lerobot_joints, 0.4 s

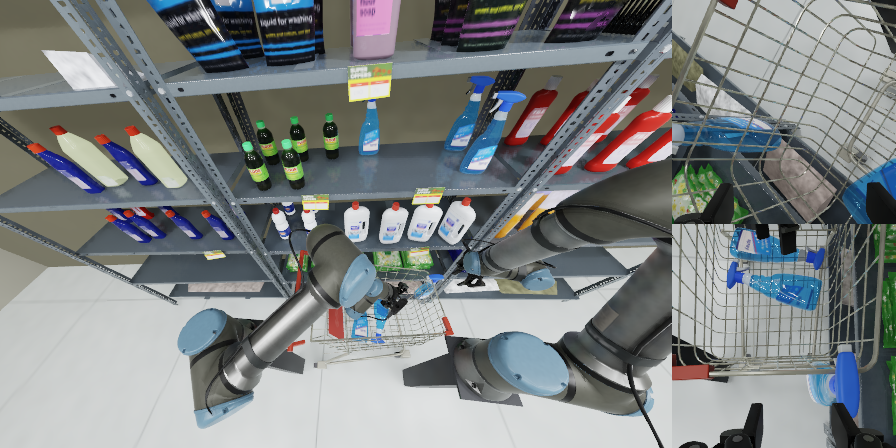R joints -96 -113 -142 -20 111 -105, 334 -473 -368, -5 39 -92, 99 13 0, 50. L joints -141 -157 -105 25 79 89, 280 -237 -506, 15 -54 -83, -55 65 -53, 87. Camera -81 -12 479, 65 11 -75, 9 -99 -7
{"right_j1.pos": -95.9, "right_j2.pos": -113.4, "right_j3.pos": -142.3, "right_j4.pos": -20.4, "right_j5.pos": 111.1, "right_j6.pos": -104.8, "right_grip.pos": 57, "left_j1.pos": -140.7, "left_j2.pos": -156.7, "left_j3.pos": -105.1, "left_j4.pos": 24.7, "left_j5.pos": 78.5, "left_j6.pos": 89.2, "left_grip.pos": 100}

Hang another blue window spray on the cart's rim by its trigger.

{"right_j1.pos": -95.9, "right_j2.pos": -113.4, "right_j3.pos": -142.3, "right_j4.pos": -20.4, "right_j5.pos": 111.1, "right_j6.pos": -104.8, "right_grip.pos": 57, "left_j1.pos": -143.3, "left_j2.pos": -166.4, "left_j3.pos": -94.4, "left_j4.pos": 6.9, "left_j5.pos": 87.7, "left_j6.pos": 115.4, "left_grip.pos": 100}
